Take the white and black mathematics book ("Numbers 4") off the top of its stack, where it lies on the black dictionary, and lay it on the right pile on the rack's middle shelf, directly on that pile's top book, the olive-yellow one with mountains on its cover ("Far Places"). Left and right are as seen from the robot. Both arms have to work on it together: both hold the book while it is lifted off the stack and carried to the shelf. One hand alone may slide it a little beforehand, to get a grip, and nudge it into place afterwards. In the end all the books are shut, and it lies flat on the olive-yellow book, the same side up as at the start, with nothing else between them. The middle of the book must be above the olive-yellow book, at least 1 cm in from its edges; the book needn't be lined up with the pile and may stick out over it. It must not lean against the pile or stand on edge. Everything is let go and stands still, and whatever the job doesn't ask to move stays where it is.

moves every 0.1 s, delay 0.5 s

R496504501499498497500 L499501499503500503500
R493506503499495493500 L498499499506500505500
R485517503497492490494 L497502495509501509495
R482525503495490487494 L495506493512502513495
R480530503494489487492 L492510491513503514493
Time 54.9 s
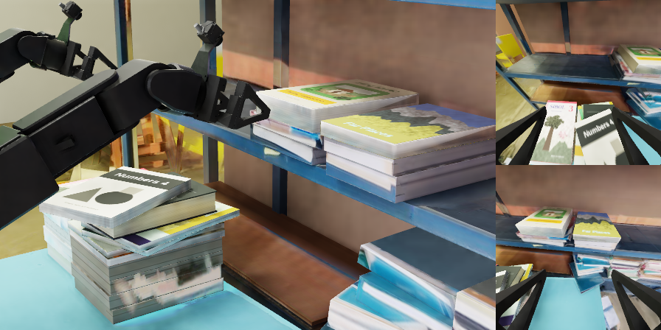C516 R498557522576533556560497420099e411571442 L426557617573534560563502422099e328571554

R480530504494489488495 L490510490513503514500
R481528504494489487493 L490511487512504514494
R481528504495488487495 L490510486513505514500
R481530503495488487493 L489511486513505514493
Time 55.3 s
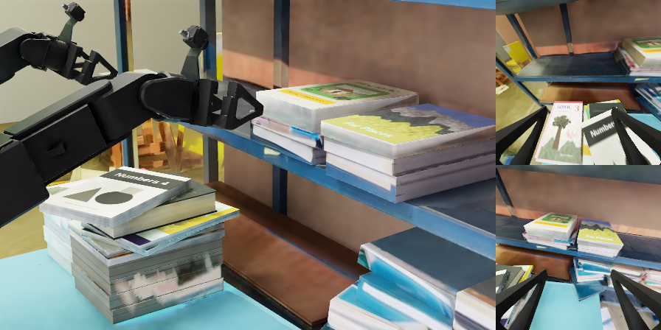C516 R493559523575521563566487426093e408570438 L425558616568535564562518424095e326571554

R481530503494489487495 L488513486512506513495
R480530504494490488493 L487514484512507513493
R480529504494489487495 L485516484513507513500
R480529503495489487493 L484517482512509512493
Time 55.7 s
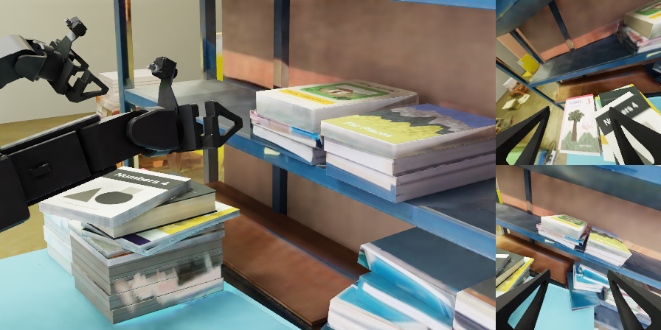C516 R486566526568508573571469437085e407568429 L421563613563536568552545428087e320570556

R481531502494489487500 L484520480512509513495
R480531503494489487493 L482522481513510513492
R481530503495489487495 L483525479511511511495
R482529503495489487493 L480527480511511511492
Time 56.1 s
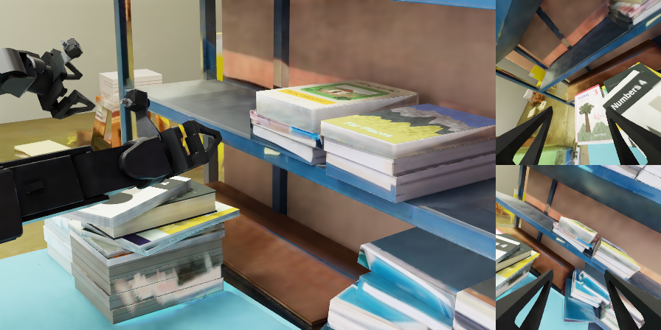C516 R477575528555497583570448451075e408566425 L416570607562535570534568436077e310566557

R482530504494489487500 L480530479510511510495
R484527505495489486493 L481529479509511508492
R485525505496489486495 L480530480509511508495
R485527505495489486495 L479530481509511507494
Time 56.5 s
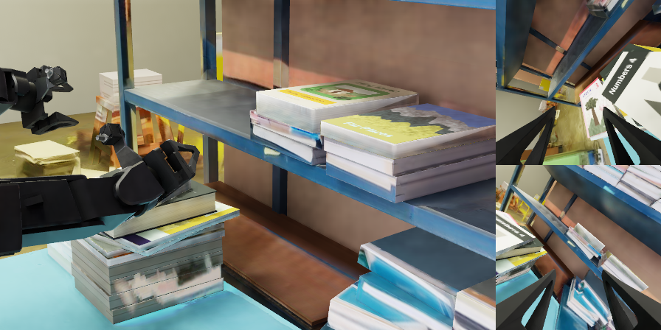C516 R469582530542490590565434462067e410566424 L411575600567531568517582446068e302563557

R484528504494489486500 L479530480509511505500
R484527505495490486500 L480531480509511504500
R484525505496490486500 L480533479508511504500
R483526506495489487500 L479533481509512503500
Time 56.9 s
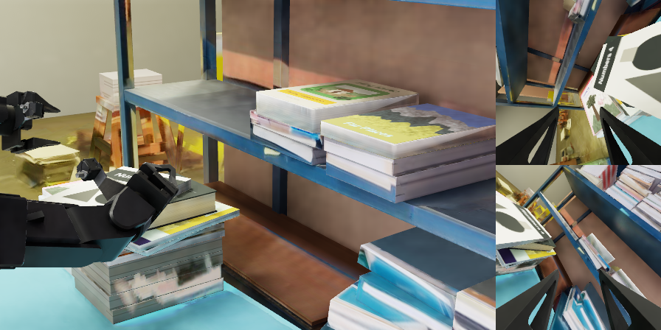C516 R460592532524487596552418476058e413566425 L404585591575527561500592460058e292557558

R482526507495489487500 L479534481508512502500
R482524509496489486500 L479536482508511501500
R481524510497489487500 L479535481509510500500
R481523512497489487500 L481537481509510499500
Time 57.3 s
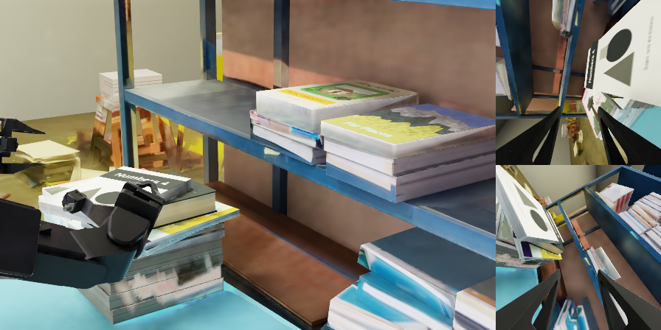C516 R454599534508488599537408486057e417567428 L399593584583520553494596473056e288554558

R481524512496490487500 L485537480508510498500
R484519518497492490500 L501534486506508498500
R486514523497493492500 L516526496505506497500
R488506531499496496500 L529512505504503497500
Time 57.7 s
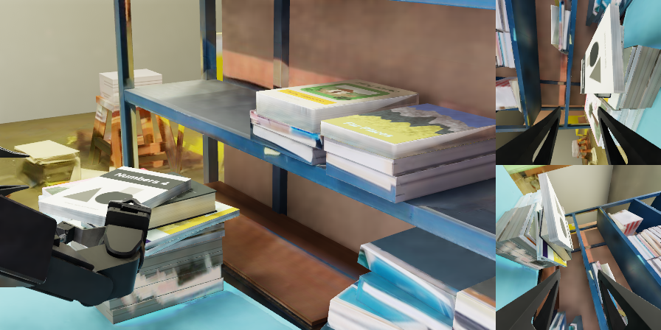C516 R446607536490493599518402494057e421567433 L392602577591510540495599488056e288554557

R492501531 L530506509
R493501524 L523499506
R494502519 L520498504
R496502516 L519499503
